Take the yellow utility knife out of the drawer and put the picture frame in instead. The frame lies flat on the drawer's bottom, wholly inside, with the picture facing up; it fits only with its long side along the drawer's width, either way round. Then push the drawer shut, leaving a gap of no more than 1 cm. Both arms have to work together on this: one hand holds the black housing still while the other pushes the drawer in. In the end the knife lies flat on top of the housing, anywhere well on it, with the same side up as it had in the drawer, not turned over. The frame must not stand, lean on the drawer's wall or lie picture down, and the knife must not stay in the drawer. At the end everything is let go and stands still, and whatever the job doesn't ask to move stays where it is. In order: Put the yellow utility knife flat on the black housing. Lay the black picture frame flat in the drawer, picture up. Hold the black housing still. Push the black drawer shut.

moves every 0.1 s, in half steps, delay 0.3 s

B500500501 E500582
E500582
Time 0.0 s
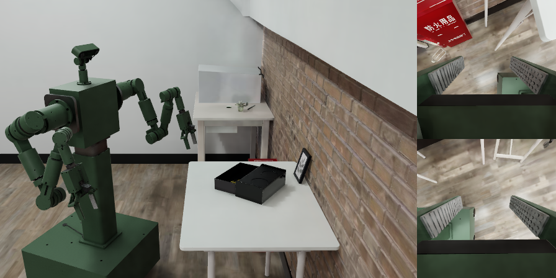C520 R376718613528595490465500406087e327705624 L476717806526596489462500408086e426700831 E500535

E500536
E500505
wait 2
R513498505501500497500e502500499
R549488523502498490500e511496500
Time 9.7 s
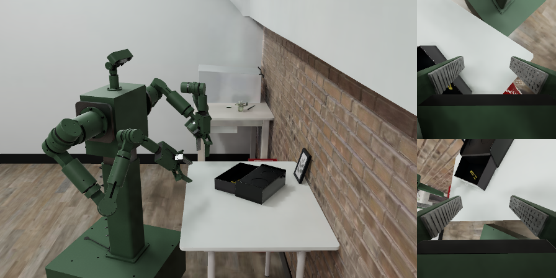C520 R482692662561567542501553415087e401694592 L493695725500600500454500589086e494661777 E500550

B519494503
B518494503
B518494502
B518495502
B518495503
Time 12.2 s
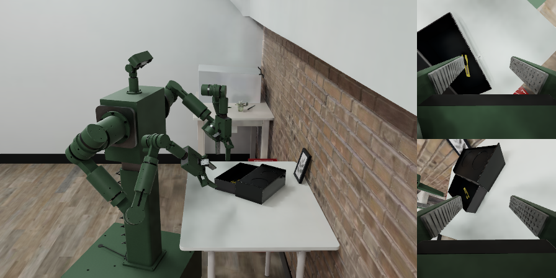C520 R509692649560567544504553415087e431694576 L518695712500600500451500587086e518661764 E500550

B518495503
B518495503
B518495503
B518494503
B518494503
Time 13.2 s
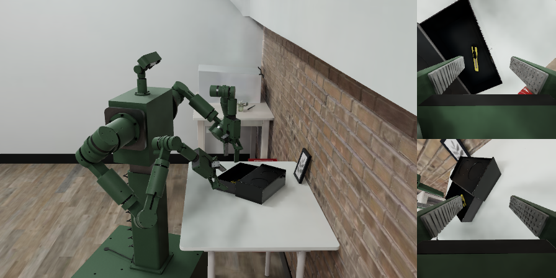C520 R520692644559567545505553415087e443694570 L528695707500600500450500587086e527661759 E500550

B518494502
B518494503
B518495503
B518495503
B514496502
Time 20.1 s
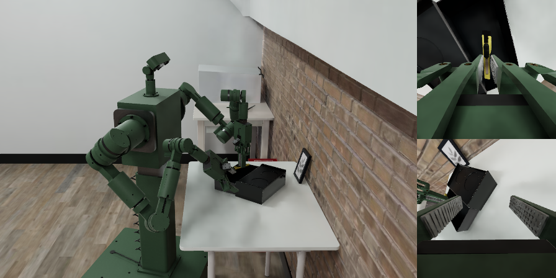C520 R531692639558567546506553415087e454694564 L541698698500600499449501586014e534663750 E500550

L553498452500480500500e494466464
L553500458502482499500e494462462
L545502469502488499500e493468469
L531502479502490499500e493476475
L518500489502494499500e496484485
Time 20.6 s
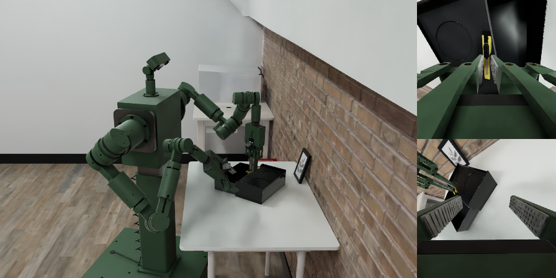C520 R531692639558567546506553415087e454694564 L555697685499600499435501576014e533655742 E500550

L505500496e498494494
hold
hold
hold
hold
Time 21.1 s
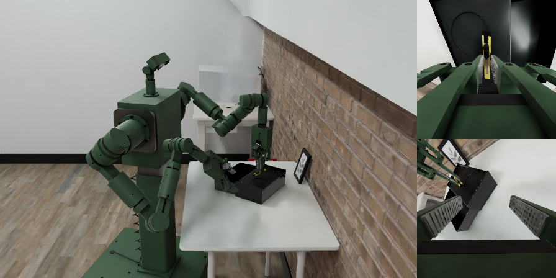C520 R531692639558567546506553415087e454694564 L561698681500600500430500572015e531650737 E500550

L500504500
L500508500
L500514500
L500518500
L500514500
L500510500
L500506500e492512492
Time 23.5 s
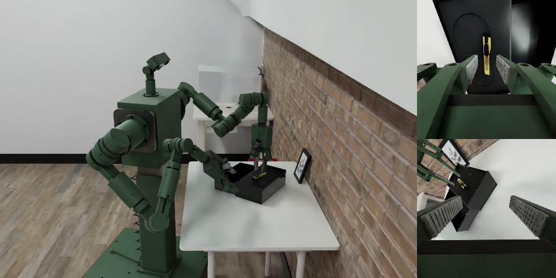C520 R531692639558567546506553415087e454694564 L561696681500600498428502570038e530651736 E500550

L505476505490490503500e495508497
L502478501490492501500
L503478503490490501500
L504476505490488503500
L503480503492490502500
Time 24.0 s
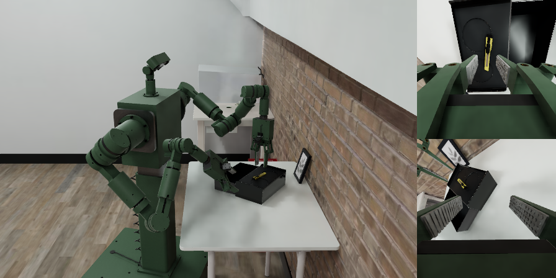C520 R531692639558567546506553415087e454694564 L562690682498599488422506563038e531652737 E500550

L503478503490492501500
L504474505488490501500
L503480503492490502500
L502484501494494502500
L503484503494494502500
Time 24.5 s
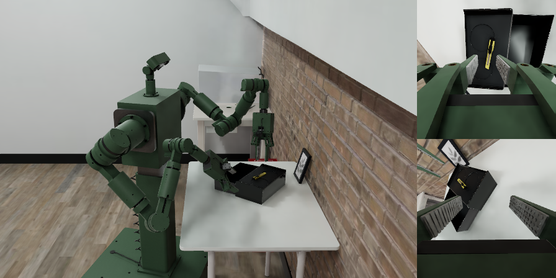C520 R531692639558567546506553415087e454694564 L563683683499598479417511554038e531653738 E500550

L502492501
hold
hold
hold
L502504499496498501500e499508504
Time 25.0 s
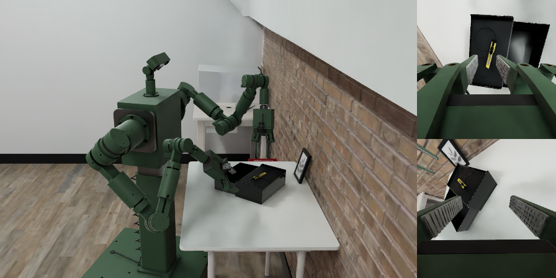C520 R531692639558567546506553415087e454694564 L563679684499597474414512549038e531653739 E500550

L505510496488496508500e499520511
L513516496477490515500e497532519
L522522498468484519500e496546528
L535526505462478521500e491558534
L549526517458470520500e484566540
L564528534456464521500e480570545
L576530555455458519500e474570547
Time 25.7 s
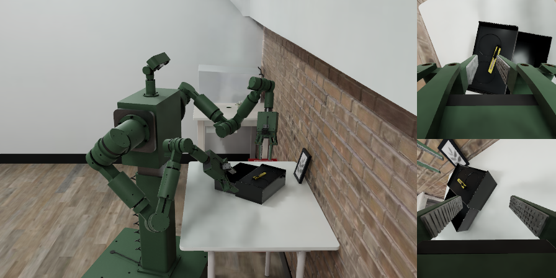C520 R531692639558567546506553415087e454694564 L568683683491588454408511538038e530661744 E500550

L584530578457452516500e467570547
L587534602462450513500e464566548
L584536622469448507500e461560546
L573538633474450505500e459552541
L561536635480454504500e464544535
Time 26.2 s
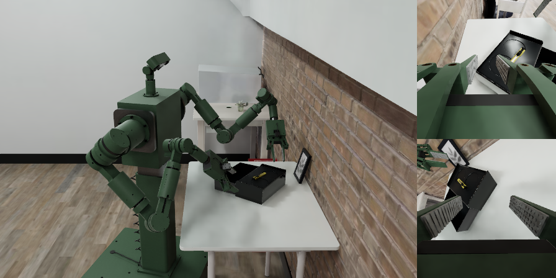C520 R531692639558567546506553415087e454694564 L588690697505560420400502496038e524679756 E500550

L544530619485462500500e469534530
L529522596489470499500e475526522
L515514554496484501500e487514512
L505506519e497504505
hold
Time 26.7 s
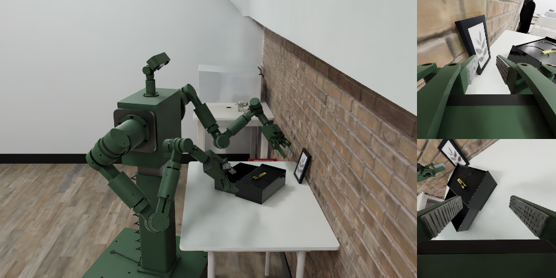C520 R531692639558567546506553415087e454694564 L605698731539542418411494455038e515691766 E500550

hold
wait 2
L504506493
L510514485
L512516482500498500500
L512516482
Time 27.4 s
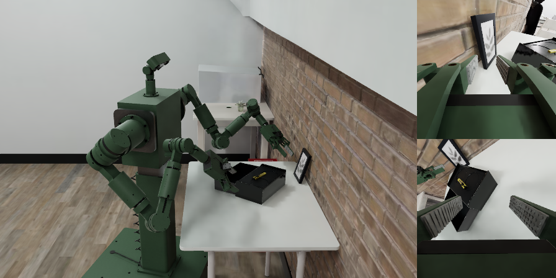C520 R531692639558567546506553415087e454694564 L607699736543542420413493450038e513693767 E500550

L512516482
L512516482
L512516482499498498500
L511514480
L511514480
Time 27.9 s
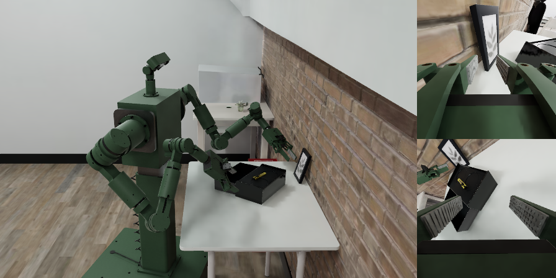C520 R531692639558567546506553415087e454694564 L610703732544542420414493449038e512693765 E500550

L512514482
L511512480
L511510478
L510510476
L509510481502502499500
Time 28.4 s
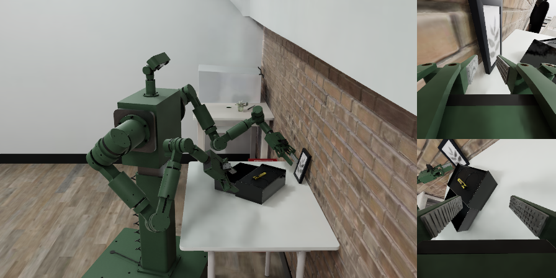C520 R531692639558567546506553415087e454694564 L613707727545541421414494449038e511693763 E500550

L503496482510508499500
L500482484518514497500
L502486491510508497500
L499484496510508497500
L495478495516514498500
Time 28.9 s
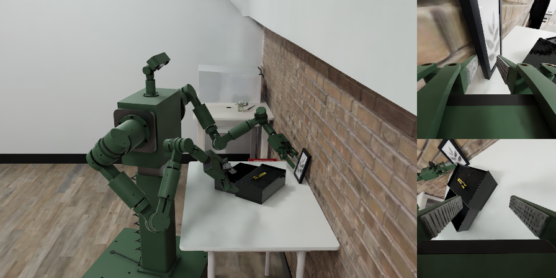C520 R531692639558567546506553415087e454694564 L615708721541545421412497452038e513691762 E500550

L495474497516514498500
L495474497518514497500
L495474495518514497500
L495474495516514498500
L496474493515510502500
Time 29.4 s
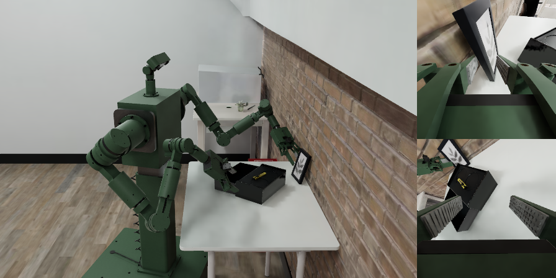C520 R531692639558567546506553415087e454694564 L614703720533555424407505463038e521686765 E500550

L493476491516506506500
L494480493512506505500
L495482491512500513495
L492482488515494523495
L495484489508498514495
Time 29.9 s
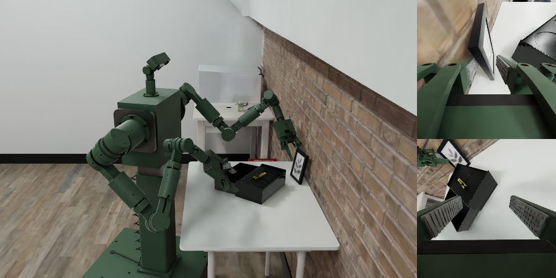C520 R531692639558567546506553415087e454694564 L612697718525567430404508474038e528677766 E500550

L495486489509498510495
L491488484514494515495
L493486481517498508493
L495490483517500502500
L495492483516500500495
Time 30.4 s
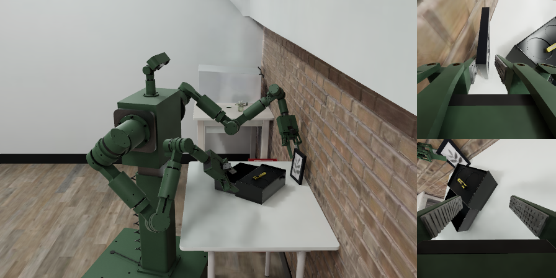C520 R531692639558567546506553415087e454694564 L610693715516578439404496471031e534666763 E500550

L495492481518502497500
L497494482517504495495
L495494483517504495500
L496494487512502497500
L497496488508500498500
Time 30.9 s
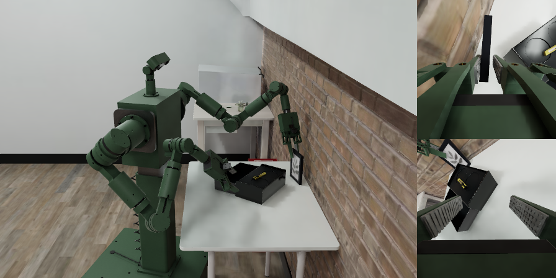C520 R531692639558567546506553415087e454694564 L608691711515587453404501471023e536659758 E500550

L498498494506500498479
L499500498502500499479e505500509
L500500500500500500488e503502512
L501500502500500500487
L500500500500500500487
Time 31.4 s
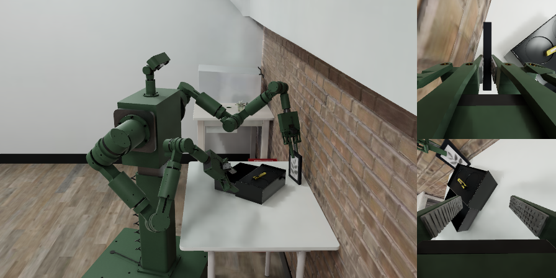C520 R531692639558567546506553415087e454694564 L608690708516591461404505472013e536657755 E500550

L500500500500500500487
L500494500
L500486500
L500478500
L500474500
L502472499
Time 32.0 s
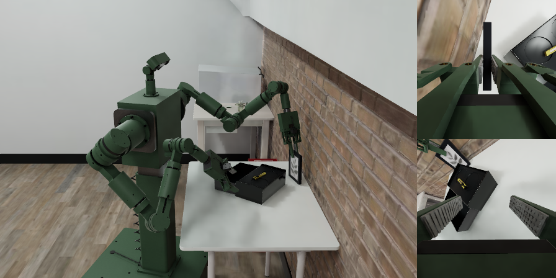C520 R531692639558567546506553415087e454694564 L608689708516591461404505473014e537656756 E500550

L502472499
L500472500
L500472500
L500476500
L500482500
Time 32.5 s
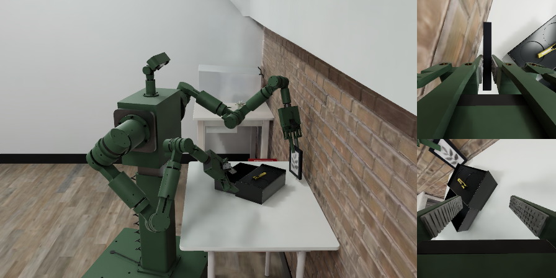C520 R531692639558567546506553415087e454694564 L608682708516591461404505473014e538651755 E500550

L500490500e505494511
Le503498512
hold
hold
hold
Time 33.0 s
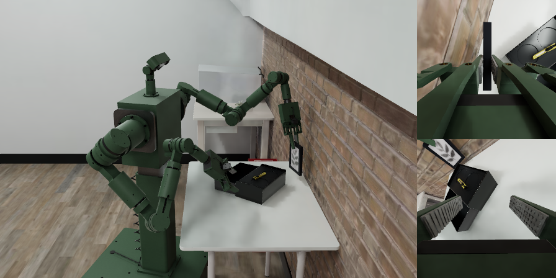C520 R531692639558567546506553415087e454694564 L608678708516591461404505473014e539647756 E500550

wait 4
L489486497e499498498
L462450492498494501490e500492494
L433416490498490501490e498486486
L417410494500488500490e499480482
L425424500499488498490e498482486
L449452502501494498490e499488490
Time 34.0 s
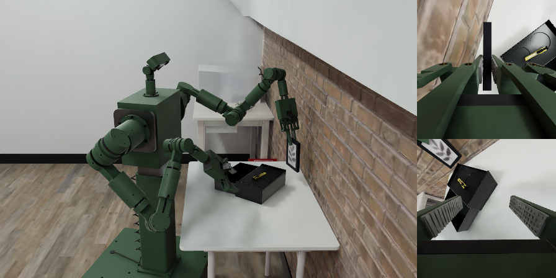C520 R531692639558567546506553415087e454694564 L601670707517591461405504469014e539646756 E500550

L482482501e499494496
L498496501
hold
hold
hold
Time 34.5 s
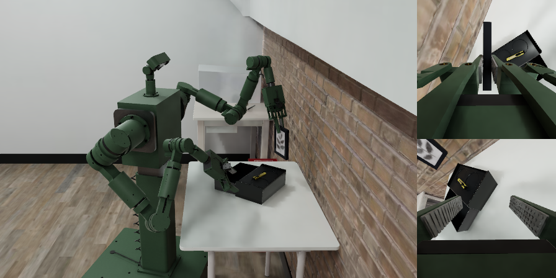C520 R531692639558567546506553415087e454694564 L588656707520591463407505463014e539643753 E500550

L498502494e499502498
L493504481498496501490e496506495
L485506467495490504490e495512489
L476510451495486505490e491514482
L468512438493484506490e490518478
L459514428490484509490e487522477
L451516420491484511490e484522473
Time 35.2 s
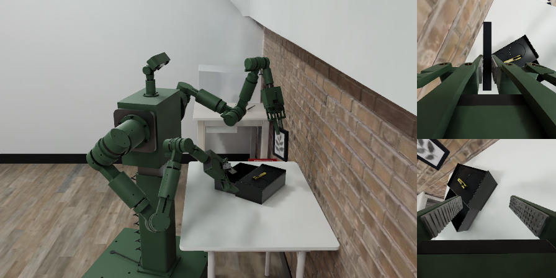C520 R531692639558567546506553415087e454694564 L586657701521590462410503457014e538645751 E500550

L442516417489482511490e482524472
L433514417487482512490e482526472
L428514420487486514490e480524472
L425512425487486514490e480522474
L427510431487486514490e481520476
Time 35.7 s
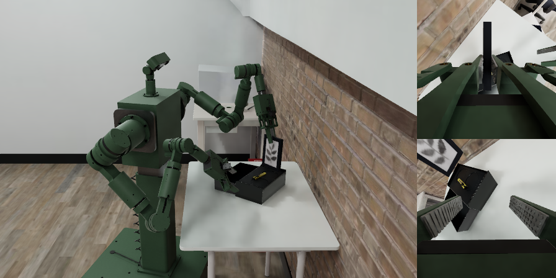C520 R531692639558567546506553415087e454694564 L572661680519588456419489442014e534650744 E500550

L430508443490490515490e483516478
L440504455493492512490e487510483
L455502467494494508490e490508488
L474502482495498505490e494506493
L492502494e497502497
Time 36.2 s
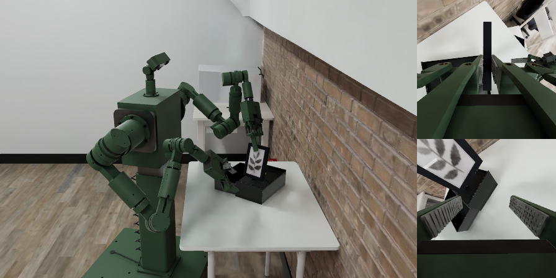C520 R531692639558567546506553415087e454694564 L551663660513585448430471434014e529656738 E500550

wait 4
B498504497
B496509494
B494513492
B492516490
B492517489
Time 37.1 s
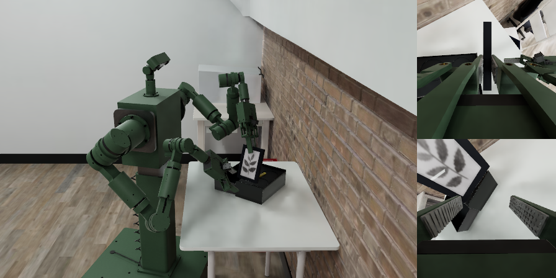C520 R531692639558567546506553415087e454694565 L548664658512584447432468435014e528657736 E500550

B492517489
B492517489
B492518488
B492518488
B491518488
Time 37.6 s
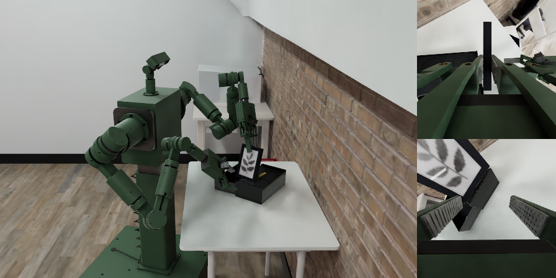C520 R529692642559567544504553415087e451694569 L547664661510584447430468436014e529657739 E500550

B491518489
B491517489
B492517488
B492517488
B492517488
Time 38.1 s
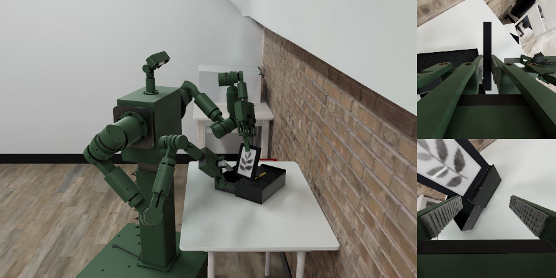C520 R527692646561567543502553415087e446694575 L545664663509584446428468438014e529657742 E500550

B492517488
B492517488
B492518489
B491518489
B491518488
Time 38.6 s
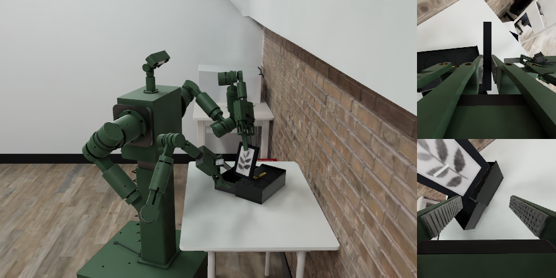C520 R525692649562567541499553415087e443694580 L544664666507584446427468440014e530657745 E500550

B491517488
B492517488
B494513492
B496508495
hold
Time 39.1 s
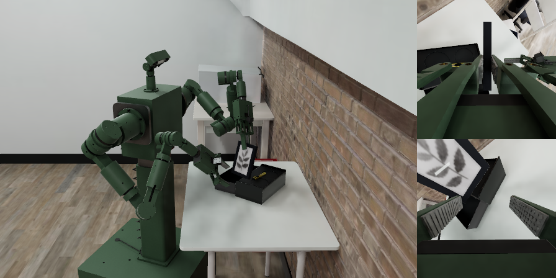C520 R523692652563567539497553415087e439694586 L542664669506584446425468442014e531657749 E500550

hold
hold
hold
hold
B495497502
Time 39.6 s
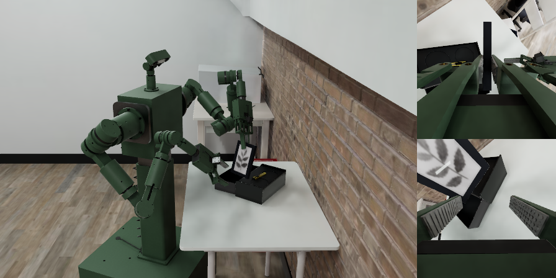C520 R522692654563567539496553415087e437694588 L542664670505584446424468443014e531657750 E500550

B492494505
B489491507
B487488508
B486487508
B486486508
B486486509
B486486509
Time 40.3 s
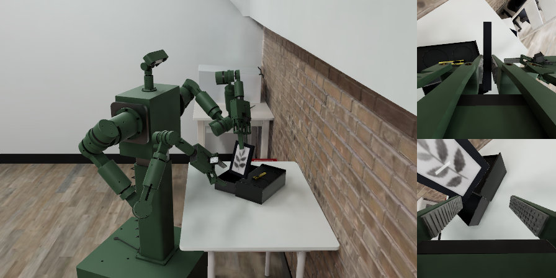C520 R520692653563567539497553415087e435694588 L539664670506584446425468443014e528657750 E500550

B486487509
B486487509
B486487509
B486487509
B486486509
